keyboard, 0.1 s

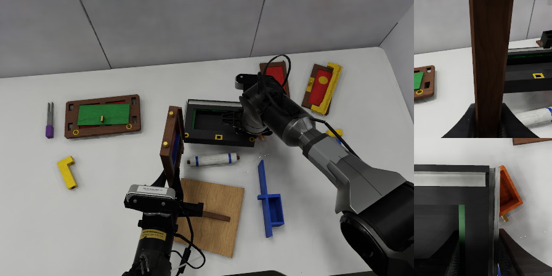R 110 676 299, 5 98 20, 100 -4 -8, 30. L -69 607 165, 10 37 92, 99 2 -12, 16. Camera 760, 0 93 37, 100 -1 0

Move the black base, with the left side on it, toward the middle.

R> d5 r3 s3 e1 x30 L> d2 f1 w3 x16
